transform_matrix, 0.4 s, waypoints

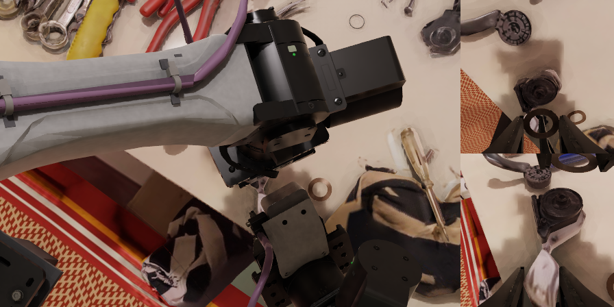R 214 -52 15, 39 73 -57, 88 -47 0, 25. L 258 -9 77, 0 0 -100, 85 -52 0, 25. Camera 131 -56 784, 15 10 -98, 54 -84 0
right matrix: 0.265 0.882 0.389 0.214 0.499 -0.471 0.728 -0.052 0.825 0.001 -0.565 0.015; gripper: 0.025
left matrix: 0.523 0.852 -0.004 0.258 0.852 -0.523 -0.005 -0.009 -0.006 -0.001 -1.000 0.077; gripper: 0.025

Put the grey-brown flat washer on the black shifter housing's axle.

right matrix: 0.264 0.883 0.389 0.214 0.500 -0.470 0.728 -0.052 0.825 0.002 -0.565 0.015; gripper: 0.021
left matrix: 0.523 0.852 -0.012 0.259 0.852 -0.523 0.002 -0.006 -0.005 -0.011 -1.000 0.061; gripper: 0.021
